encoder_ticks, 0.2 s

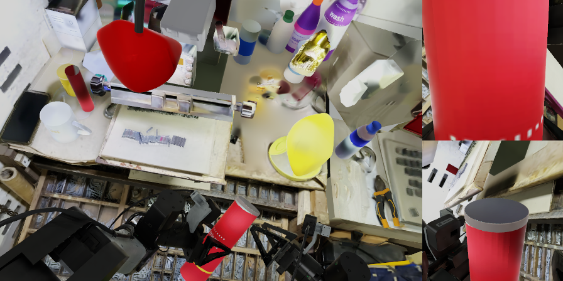R joints -5 96 20 53 -61 36, 319 -110 102, 52 83 -20, 38 -43 -82, 97. L joints -23 109 29 44 48 -16, 281 -29 36, 20 -90 -39, -64 -42 65, 64. Camera 143 50 732, 50 2 -87, 26 -96 13
1996,3145,2275,2650,1355,2454,97,1784,3292,2383,2552,2595,1861,64

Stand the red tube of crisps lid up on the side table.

1996,3145,2275,2650,1355,2454,98,1783,3290,2388,2559,2604,1858,57
